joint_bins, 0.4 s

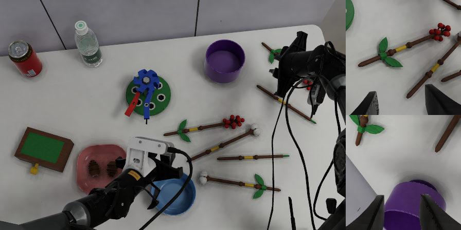R joints -8 106 -74 23 36 91, 453 -323 133, 46 16 -87, -82 44 -35, 31. L joints -56 95 -38 -48 -15 9, 258 -5 120, 56 -51 -66, -35 -86 37, 43. Camera 17 -1 1018, 35 -4 -94, -12 -99 0

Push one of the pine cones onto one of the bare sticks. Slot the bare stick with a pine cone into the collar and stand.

114 132 130 120 142 142 71 120 122 156 108 102 139 102
